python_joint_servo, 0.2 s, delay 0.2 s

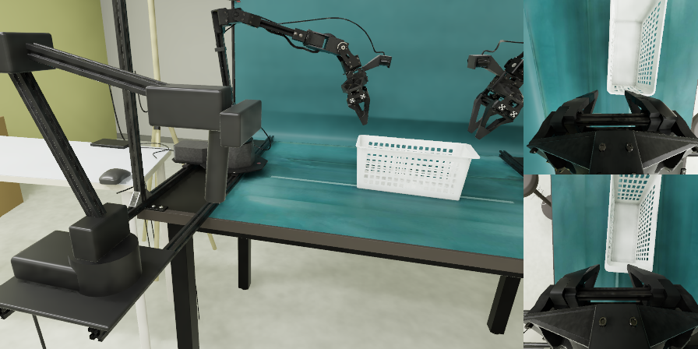R joints 18 -30 41 -11 53 21, -57 -184 193, 0 46 -89, 100 1 0, 55. L joints 13 -8 23 -7 50 16, 64 81 184, -1 -42 -91, -100 1 1, 55. Camera -1054 121 398, 91 22 -35, 24 -97 1
right.servo_j([0.318, -0.517, 0.711, -0.189, 0.921, 0.375])
right.gripper.move(0.055)
left.servo_j([0.223, -0.137, 0.410, -0.125, 0.874, 0.279])
left.gripper.move(0.055)

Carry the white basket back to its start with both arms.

right.servo_j([0.325, -0.518, 0.691, -0.186, 0.923, 0.380])
right.gripper.move(0.056)
left.servo_j([0.225, -0.148, 0.396, -0.121, 0.874, 0.270])
left.gripper.move(0.056)
